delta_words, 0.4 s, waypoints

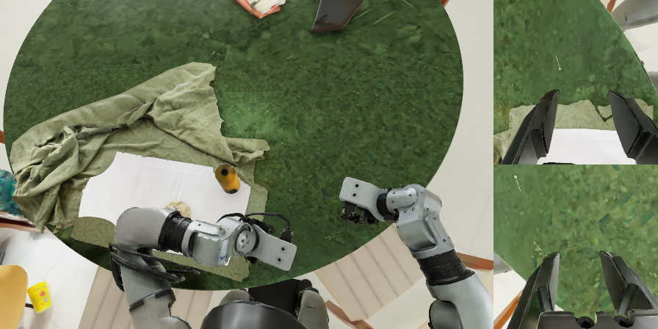R 179 637 127, -45 88 14, 38 5 92, 39. L -10 631 46, 35 93 -3, -39 12 -92, 48. Camera 712, -9 93 36, 100 9 0

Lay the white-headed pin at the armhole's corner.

R right 9 down 1 near 1 tipaway 0 close 13 L right 7 down 8 away 5 ccw 2 tipleft 2 close 22
